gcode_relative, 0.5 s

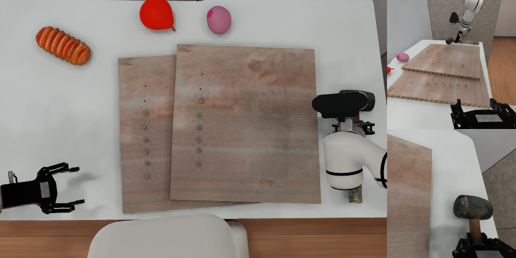R 340 -433 38, 37 -49 -79, -10 -87 49, 24. L 197 208 124, 17 -84 -52, -98 -20 0, 63. Camera 144 -11 881, 22 -3 -98, -2 -100 3

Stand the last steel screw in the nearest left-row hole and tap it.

T1 G91 G1 X0.6 Y0.0 Z-6.4 A-0.2 B-0.5 C-0.1 S0.0
T2 G91 G1 X0.0 Y0.0 Z0.0 A0.0 B0.0 C0.0 S63.2
